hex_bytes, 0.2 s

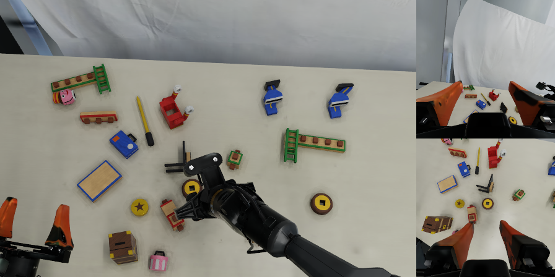R -4 835 290, -26 88 39, 92 10 38, 56. L -302 697 221, 16 -17 97, 96 -19 -19, 100. Camera 989, 0 89 46, 100 0 0

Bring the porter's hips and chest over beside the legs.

7B976F8B47F577C7A1828800800800800800800000
